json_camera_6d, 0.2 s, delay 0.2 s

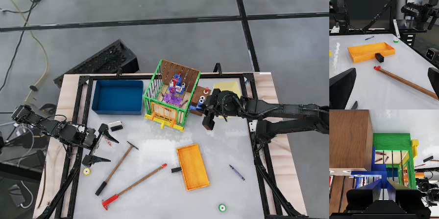R 159 -4 953, -75 -3 66, -36 86 -37, 10. L -223 178 878, 94 34 -2, -31 84 -45, 80. Camera 1026, -1 -40 -92
{"right": {"position": [0.159, -0.004, 0.953], "rotation": [0.553, 0.516, 0.654, -0.364, 0.856, -0.367], "gripper": 0.010}, "left": {"position": [-0.223, 0.178, 0.878], "rotation": [0.136, -0.427, -0.894, -0.311, 0.839, -0.448], "gripper": 0.080}}

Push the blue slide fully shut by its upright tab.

{"right": {"position": [0.168, -0.025, 0.962], "rotation": [0.553, 0.511, 0.658, -0.365, 0.859, -0.360], "gripper": 0.000}, "left": {"position": [-0.223, 0.178, 0.878], "rotation": [0.136, -0.427, -0.894, -0.311, 0.839, -0.447], "gripper": 0.080}}
